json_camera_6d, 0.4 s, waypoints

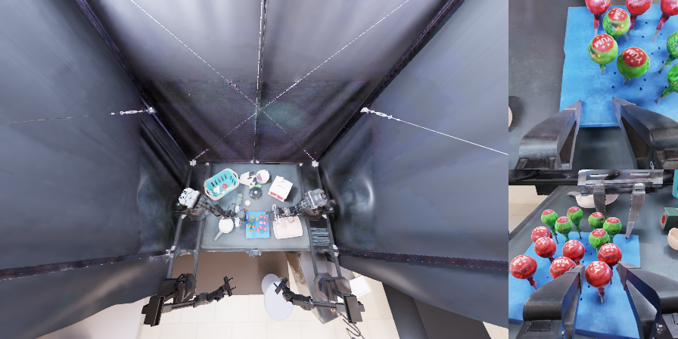R 81 371 1129, -97 24 6, -19 -87 46, 31. L -51 378 1166, 80 24 55, 3 90 -44, 32. Camera 1246, 3 -44 -90
{"right": {"position": [0.081, 0.371, 1.129], "rotation": [-0.166, -0.429, -0.888, -0.188, -0.870, 0.456], "gripper": 0.031}, "left": {"position": [-0.051, 0.378, 1.166], "rotation": [0.597, -0.370, -0.712, 0.033, 0.898, -0.439], "gripper": 0.032}}

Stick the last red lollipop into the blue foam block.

{"right": {"position": [0.096, 0.367, 1.128], "rotation": [-0.169, -0.428, -0.888, -0.190, -0.870, 0.456], "gripper": 0.031}, "left": {"position": [-0.054, 0.378, 1.166], "rotation": [0.610, -0.366, -0.702, 0.036, 0.898, -0.438], "gripper": 0.031}}
